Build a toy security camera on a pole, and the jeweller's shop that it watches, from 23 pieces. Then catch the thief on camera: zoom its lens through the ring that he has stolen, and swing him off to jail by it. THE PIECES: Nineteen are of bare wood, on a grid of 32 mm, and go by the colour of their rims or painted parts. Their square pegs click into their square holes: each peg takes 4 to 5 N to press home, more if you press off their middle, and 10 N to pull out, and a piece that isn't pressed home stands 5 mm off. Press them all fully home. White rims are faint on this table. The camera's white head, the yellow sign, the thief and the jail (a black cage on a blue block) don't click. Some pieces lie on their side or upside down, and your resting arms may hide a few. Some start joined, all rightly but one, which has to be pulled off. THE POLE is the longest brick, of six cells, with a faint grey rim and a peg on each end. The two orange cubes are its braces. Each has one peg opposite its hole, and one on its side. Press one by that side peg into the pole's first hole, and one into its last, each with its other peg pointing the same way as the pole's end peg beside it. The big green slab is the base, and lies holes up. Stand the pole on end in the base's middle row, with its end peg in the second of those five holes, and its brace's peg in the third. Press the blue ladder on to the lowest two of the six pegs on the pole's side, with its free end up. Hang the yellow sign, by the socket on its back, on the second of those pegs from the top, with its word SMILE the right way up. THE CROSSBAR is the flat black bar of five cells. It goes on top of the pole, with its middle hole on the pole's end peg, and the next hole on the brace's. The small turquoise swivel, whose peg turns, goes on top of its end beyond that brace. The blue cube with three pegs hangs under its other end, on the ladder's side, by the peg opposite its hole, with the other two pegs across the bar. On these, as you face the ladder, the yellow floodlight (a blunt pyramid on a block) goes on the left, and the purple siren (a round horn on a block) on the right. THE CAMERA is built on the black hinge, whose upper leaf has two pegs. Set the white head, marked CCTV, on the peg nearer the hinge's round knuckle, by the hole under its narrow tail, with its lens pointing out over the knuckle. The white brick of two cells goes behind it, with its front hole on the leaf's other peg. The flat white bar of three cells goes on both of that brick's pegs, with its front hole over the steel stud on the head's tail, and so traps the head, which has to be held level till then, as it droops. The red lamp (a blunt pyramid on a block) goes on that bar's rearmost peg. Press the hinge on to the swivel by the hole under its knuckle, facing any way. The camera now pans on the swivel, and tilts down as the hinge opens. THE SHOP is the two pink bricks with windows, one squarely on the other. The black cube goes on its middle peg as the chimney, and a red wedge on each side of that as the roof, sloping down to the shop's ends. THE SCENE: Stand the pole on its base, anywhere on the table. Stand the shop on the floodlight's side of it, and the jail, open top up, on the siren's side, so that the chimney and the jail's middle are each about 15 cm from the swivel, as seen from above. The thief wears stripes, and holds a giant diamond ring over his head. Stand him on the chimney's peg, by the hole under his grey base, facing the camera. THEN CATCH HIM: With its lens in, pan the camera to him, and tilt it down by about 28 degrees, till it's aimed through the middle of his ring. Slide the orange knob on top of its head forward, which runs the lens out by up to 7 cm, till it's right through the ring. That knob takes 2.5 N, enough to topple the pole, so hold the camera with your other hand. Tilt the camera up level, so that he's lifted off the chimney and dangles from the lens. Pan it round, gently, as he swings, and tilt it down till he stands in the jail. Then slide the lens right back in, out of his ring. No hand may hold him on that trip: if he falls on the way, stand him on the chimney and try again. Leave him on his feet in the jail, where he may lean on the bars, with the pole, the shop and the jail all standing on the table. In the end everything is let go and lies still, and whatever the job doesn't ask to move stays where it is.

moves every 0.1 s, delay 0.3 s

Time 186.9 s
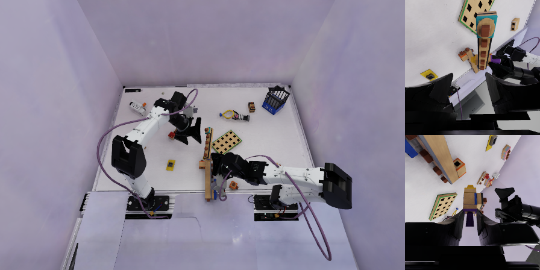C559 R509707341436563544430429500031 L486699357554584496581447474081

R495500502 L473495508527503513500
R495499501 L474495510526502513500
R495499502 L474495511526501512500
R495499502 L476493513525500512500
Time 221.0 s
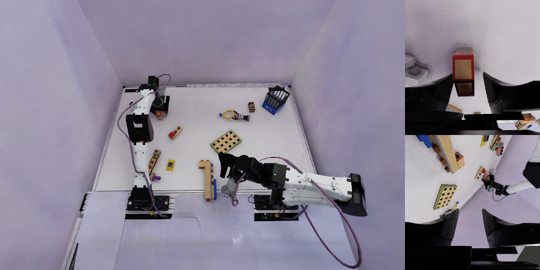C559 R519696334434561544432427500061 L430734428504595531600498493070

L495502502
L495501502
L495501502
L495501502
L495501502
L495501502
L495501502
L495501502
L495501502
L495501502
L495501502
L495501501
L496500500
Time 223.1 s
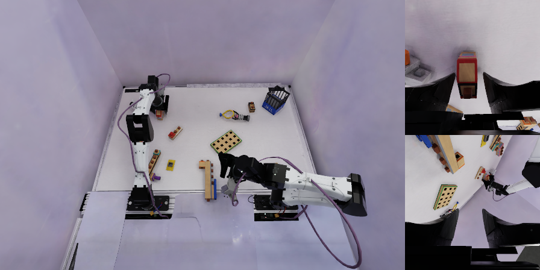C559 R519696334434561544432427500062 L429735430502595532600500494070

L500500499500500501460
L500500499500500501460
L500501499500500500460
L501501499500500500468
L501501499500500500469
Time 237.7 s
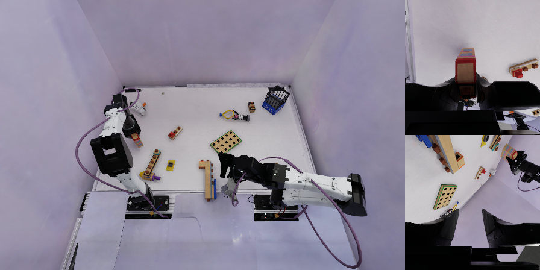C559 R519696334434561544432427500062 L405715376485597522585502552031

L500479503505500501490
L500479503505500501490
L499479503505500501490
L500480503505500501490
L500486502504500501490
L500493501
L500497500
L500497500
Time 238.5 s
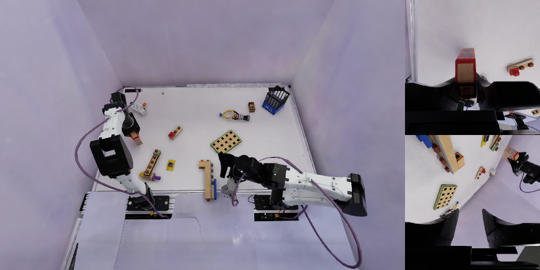C559 R519696334434561544432427500062 L405711377484596525585501552031

L500497500
L500497500
L500497500
L500497500
L500497501
L500497501
L500497501
L500497501
L497500504500495500490
L493503508500491500490
L490511511500486500490
L487522513499483500490
L489534510498485500490
L491538509498489500490
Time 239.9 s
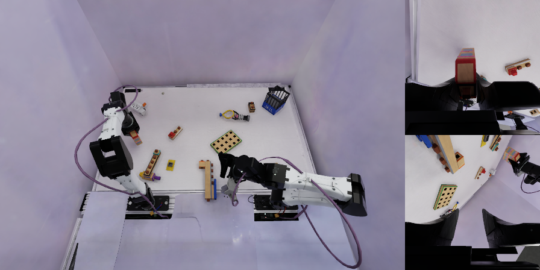C559 R519696334434561544432427500062 L404710377484595526584500554031

L493533507499492500490
L495532502499495500490
L496532500498496500490
L498532498498496500490
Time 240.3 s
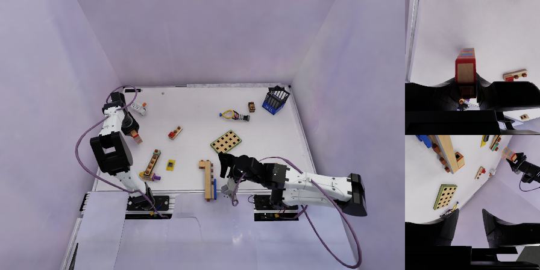C559 R519696334434561544432427500062 L402714380482595524578499562031

L499528499497497500490
L499526499497497500490
L499525498497497501490
L499526497497497501490
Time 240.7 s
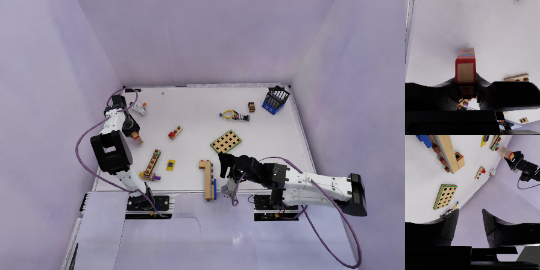C559 R519696334434561544432427500062 L401719381481595525577499564031

L499527496497497500490
L500526496497498500490
L500524497497498500490
L500521497496498500490
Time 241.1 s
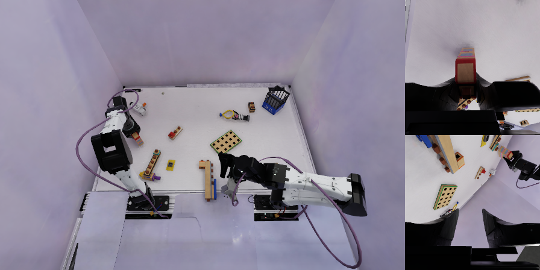C559 R519696334434561544432427500062 L401722381481595525576499565031

L500519497496498500490
L500518496496498500490
L500517496497498500490
L500517497497498500490
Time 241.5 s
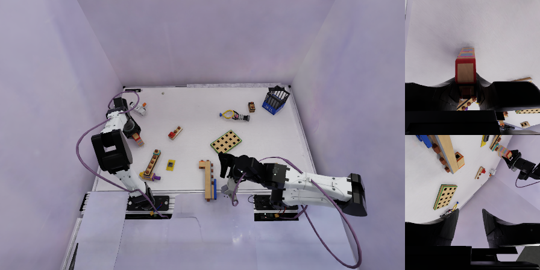C559 R519696334434561544432427500062 L401723381481595525576498565031

L500517496497498500490
L500517496496498500490
L500517495496498500490
L500517495496498500490
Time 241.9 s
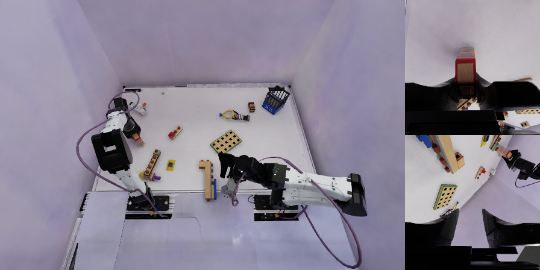C559 R519696334434561544432427500062 L401724381481595525576498565031

L500517495496498500490
L500517495496498500490
L500517495496498500490
L501516495496498500490
L501511496497498500490
L501506498
L500506498
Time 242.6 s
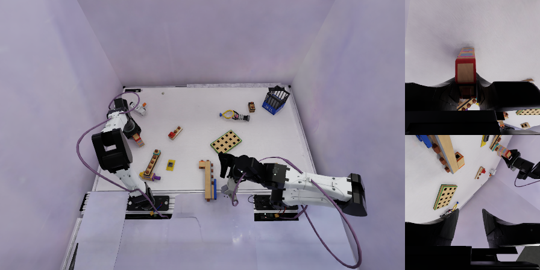C559 R519696334434561544432427500062 L401726381480595524576499565031

R505503505497504500520 L500506498499499500540
R509506510494508500520 L500506498499499500540
R516510516490514500515 L502501496498499500538
R520514520486519500500 L503495493496500499500
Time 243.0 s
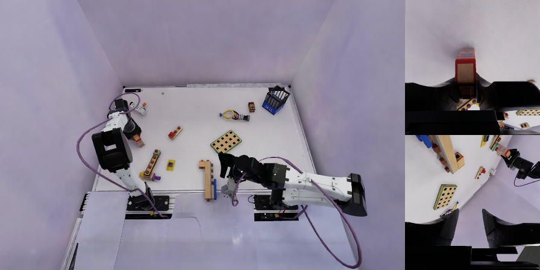C559 R519696334434561544432427500064 L401726381480595523576500566032

R523514519484521501500 L504489490495500499500
R524512518483522503500 L505483488495500499500
R525509516483523504500 L505475491496500499500
R525509515482524505500 L505469494
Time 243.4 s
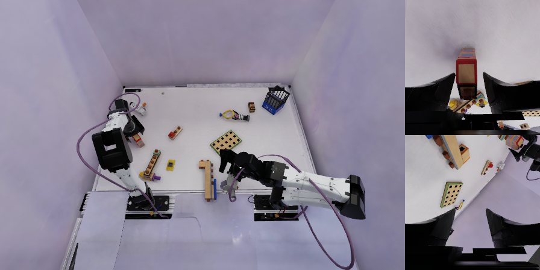C559 R523699339441565548432428514081 L401727380480595522575500566070

R525510513482524505500 L505462497
R525511511482524505500 L505458497502500501500
R526511509483524505500 L506452498503500501500
R526510508483524505500 L506447497504501501500
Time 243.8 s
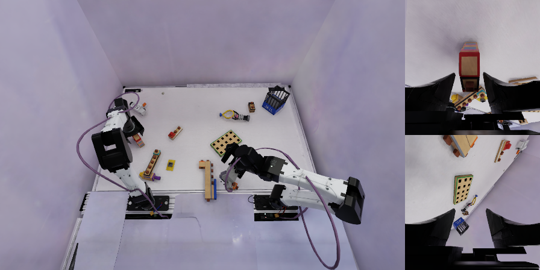C559 R531703346451571551440430539081 L402724378481597517575502566070

R526509506484525505500 L506448498504501501500
R526509505484525506500 L506452497503501501500
R525509503484525506500 L507466494
R526509502484525506500 L507477494
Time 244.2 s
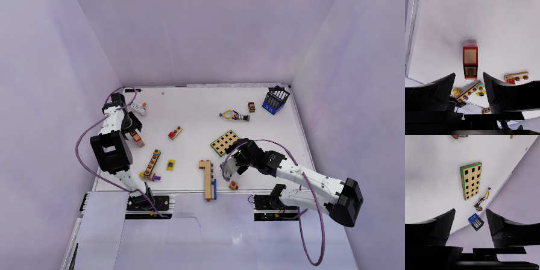C559 R539707350462577551454436562081 L401714378481596519574501567070

R525508501485526506500 L507484494
R525507499485526507500 L507485496
R524507497485526507500 L506485498
R524506496485526507500 L505485499
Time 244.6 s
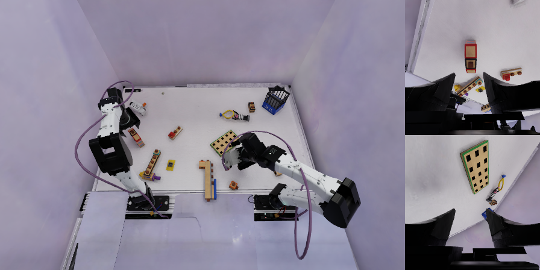C559 R548710353471582550475444578081 L401707378480596520574501567070

R523506495486526507500 L505485500503501501500
R523506494486526507500 L505485500503501501500
R522505493486526507500 L505485500503501501500
R521505492486526507500 L505485500503501501500
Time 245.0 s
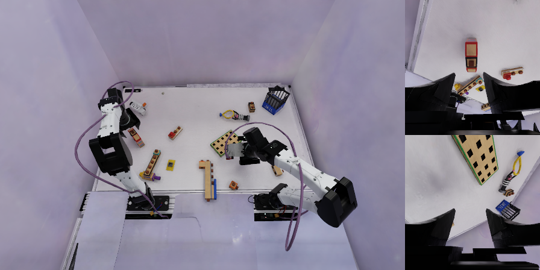C559 R555713354479586546499453588081 L402707377481596519574502567070

R520504492487526507500 L505485500503501501500
R519504490487527507500 L505486500503501501500
R519503489487527507500 L503489500
R518503489487527507500 L501494500
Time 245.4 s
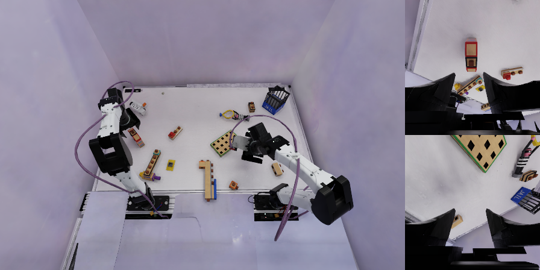C559 R563715354486590541524463590081 L402707377481596519574501567070

R517502488487527507500
R517502487488527507500
R516501486488527507500
R515500486488528507500
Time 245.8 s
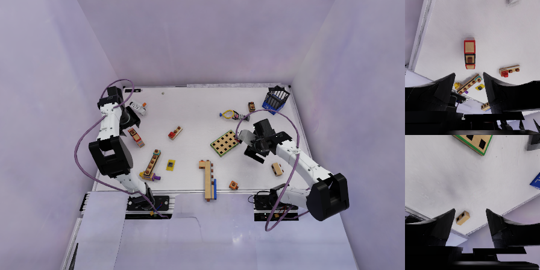C559 R569716353491593536545472584081 L403703377480595523575500567070

R514500486488528507500
R513500486488528507500
R512499485488528507500
R511498485488528508500 L500502500
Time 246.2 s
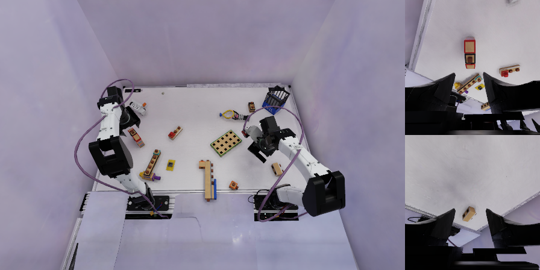C559 R575717351495595530567481572081 L403703377480595522575500567070

R510498485489528508500
R510498485489528508500
R509497485488527507500
R508496485488527507500
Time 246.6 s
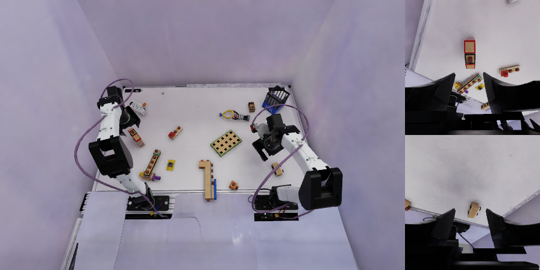C559 R580718349497598522587492549081 L403703377480595523575500567070

R507496485488528507500
R506496484489528508500
R506495484488528508500
R505494485488528508500
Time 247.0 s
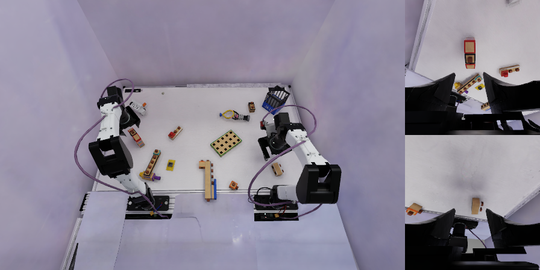C559 R584719347497599515597499525081 L403703377480595523575500567070

R504493486488528507500
R503493485489528507500
R503493484488528508500
R503493485488529508500
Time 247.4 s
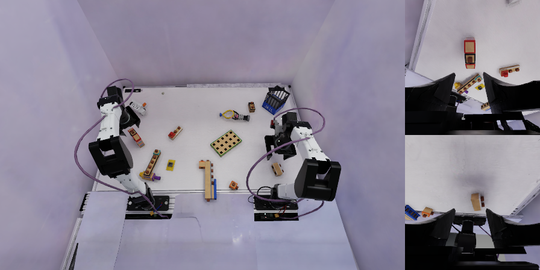C559 R588719345495599509600505498081 L403703377480595523575500567070

R503492486488529508500
R502492486488528508500
R501491486488528508500
R501490487488528508500
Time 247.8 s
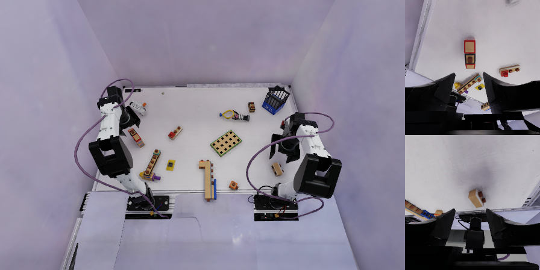C559 R591718343492600504595509471081 L403703377480595522575500567070

R501490487488529509500
R501490487488529509500
R500489487488529509500
R499489488487528509500
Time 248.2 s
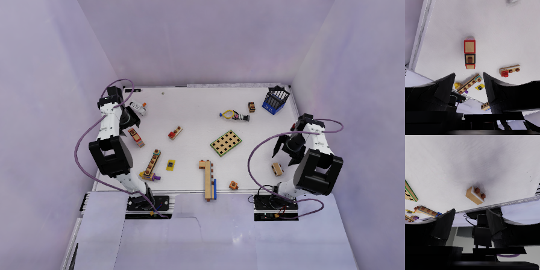C559 R594718342488599500586510449081 L403703377480595522575500567070

R499488489487528509500
R499488489487528509500
R499489488488527509500
R498488488488525509500
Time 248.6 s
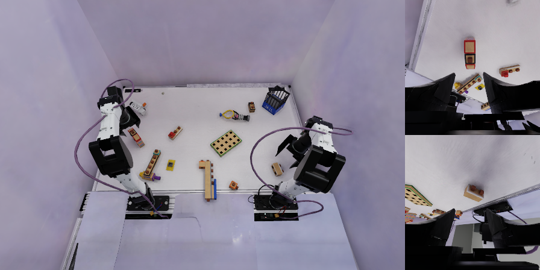C559 R597717340482598496566509425081 L403703377480595522575500567070

R497489489489523509500
R496490491489521509500
R493499491490518509500
R491506491491516509500
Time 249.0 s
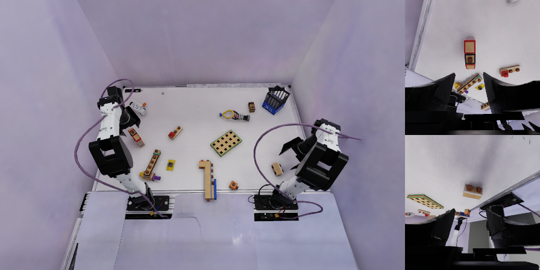C559 R600716339477597494545506411081 L403703377480595522575500567070

R489506491492511508500
R488510491494508507500
R488510492495505506500
R488510492496504505500
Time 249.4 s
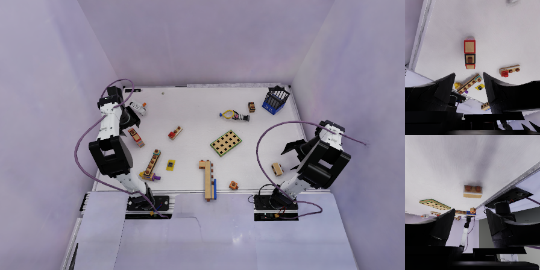C559 R601717338472596494531502405081 L403703377480595522575500567070

R489509492496504505500
R490507493496503505500
R490506493496503504500
R489506493496502505500
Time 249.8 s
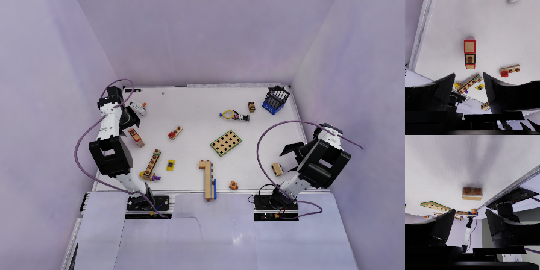C559 R600720338471595493527502404081 L403703377480595522575500567070

R488507491496502505500
R489505491496502505500
R489503492495502505500
R490500493496502505500
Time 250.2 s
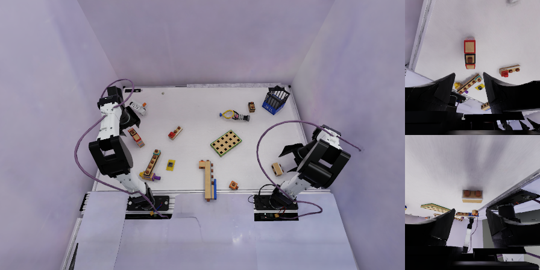C559 R599722338471595494526502403081 L403703377480595522575500567070

R490499493495502505500
R490499492495502505500
R490499492495501505500
R490498492495501505500
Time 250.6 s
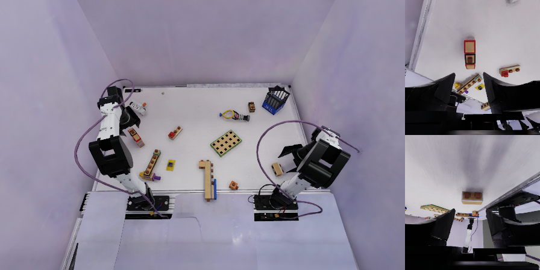C559 R599724337471595494525502403081 L403703377480595522575500567070

R490498492495501505500
R490498492495501505500
R490498492495501505500
R490498491495501505500
R490498492496501505500
R490498492496501505500
R490498492496501505500
R490498491495501505500
R489498491495501505500
R490498491495501505500
R490498491495501505500
R490498491495501505500
R490498491495501505500
R490498491495501505500
R491498492496501504500
R493497493497501503500
R495497496
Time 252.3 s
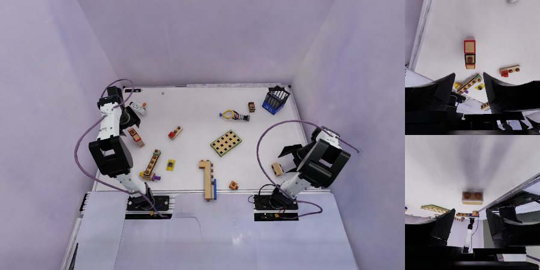C559 R599724337470595494525502403081 L403703377480595522575500567070

R497498498
R498498498
R498498498
R495508498
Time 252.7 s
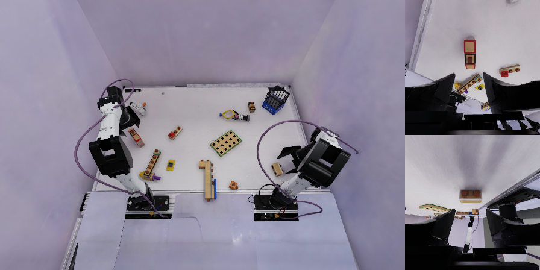C559 R597724336467594492524500403081 L403703377480595522575500567070

R492516498500501499500
R493516499
R497517504503502497500
R500516508505502496500
R500517508505502497500
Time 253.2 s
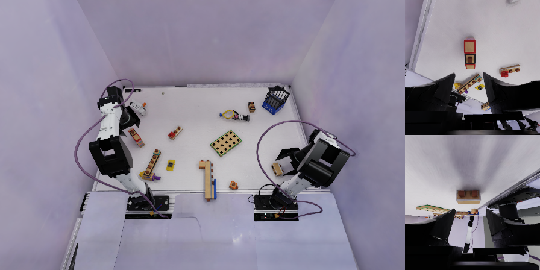C559 R594726334465593489523497403081 L403703377480595522575500567070

R501512508505501497500
R502510508505500497500
R502510507504500497500
R500510506503500497500
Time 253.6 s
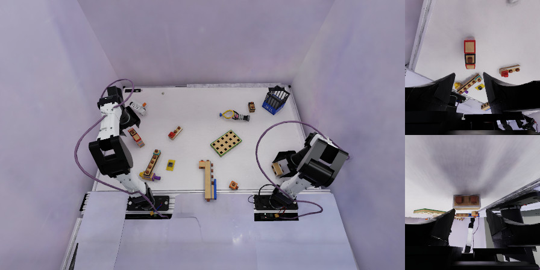C559 R592731333465593489522497402081 L403703377480595522575500567070

R500510506503500498500
R501510506503500498500
R501510505503500498500
R502507505503500498500
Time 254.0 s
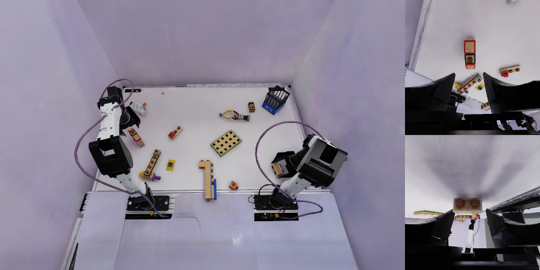C559 R592733333466594491522498402081 L403703377480595522575500567070

R502505506503500498500
R503503506503500498500
R503502506
R502502505
